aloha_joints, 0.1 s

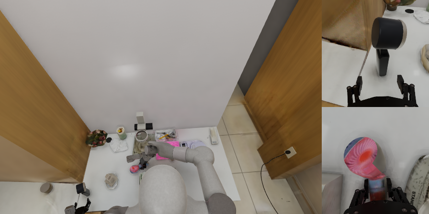R joints 71 -2 -103 -63 41 36 40, 373 172 26, -9 40 -91, 98 21 0, 34. L joints 70 11 -45 -105 -42 -7 -27, 135 544 89, 86 24 -45, 27 -96 0, 70. Camera -52 4 1271, 62 -1 -78, -5 -100 -3
[1.219, 0.194, -0.787, -1.838, -0.733, -0.119, -0.475, 0.99, 1.246, -0.026, -1.798, -1.103, 0.710, 0.626, 0.690, 0.48]

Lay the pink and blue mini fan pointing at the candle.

[1.219, 0.194, -0.787, -1.838, -0.733, -0.119, -0.475, 1.00, 1.246, -0.030, -1.799, -1.099, 0.709, 0.624, 0.690, 0.25]
